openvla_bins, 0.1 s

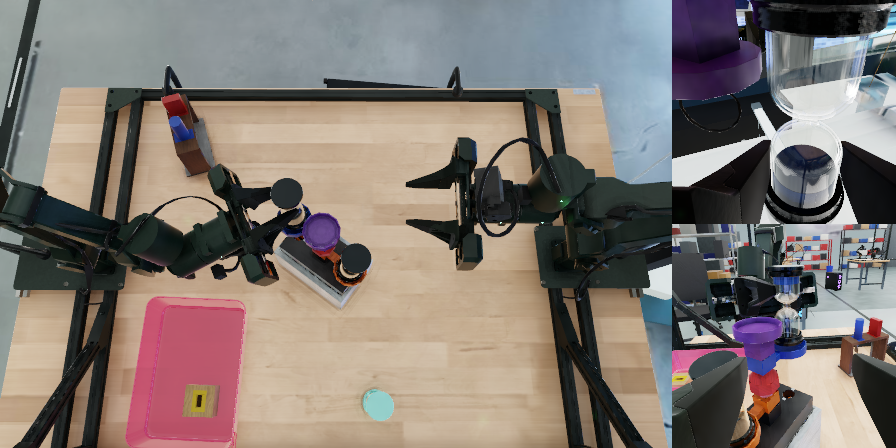R 114 -30 693, -100 -1 8, 4 -95 31, 54. L -73 -32 686, 88 -46 -14, -40 -87 30, 35. Camera 932, -1 -31 -95

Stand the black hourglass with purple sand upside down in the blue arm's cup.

128 128 128 128 128 128 176 128 128 129 128 128 128 0
